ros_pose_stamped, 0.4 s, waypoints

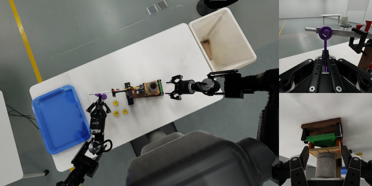R 301 -153 91, 28 54 -80, -91 42 -3, 62. L 368 226 178, 92 -37 -14, -37 -93 0, 5. Camera 235 51 926, 11 -4 -99, -33 -94 0
right_pose: {position: {x: 0.3009, y: -0.1534, z: 0.0907}, orientation: {x: -0.516, y: 0.795, z: 0.160, w: 0.277}}
right_gripper: {position: 0.0621}
left_pose: {position: {x: 0.3678, y: 0.2257, z: 0.1778}, orientation: {x: 0.741, y: -0.140, z: 0.645, w: 0.125}}
left_gripper: {position: 0.0050}

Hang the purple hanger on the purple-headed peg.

right_pose: {position: {x: 0.3009, y: -0.1531, z: 0.0910}, orientation: {x: -0.515, y: 0.795, z: 0.162, w: 0.278}}
right_gripper: {position: 0.0626}
left_pose: {position: {x: 0.3694, y: 0.2254, z: 0.1797}, orientation: {x: 0.739, y: -0.141, z: 0.647, w: 0.126}}
left_gripper: {position: 0.0000}
